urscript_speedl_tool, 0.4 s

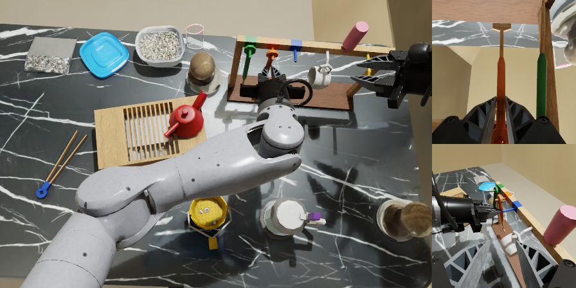R 314 562 336, -70 57 43, 52 0 85, 32. L 155 667 408, 6 40 91, -100 4 5, 10. Camera 854, 4 95 30, 100 -4 0

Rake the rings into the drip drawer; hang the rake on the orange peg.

speedl(in_tool([0.000, 0.000, 0.000, 0.00, 0.00, 0.00]), a=5) # right
rq_move(156) # right
speedl(in_tool([-0.001, 0.000, 0.001, 0.00, 0.00, 0.00]), a=5) # left
rq_move(255) # left
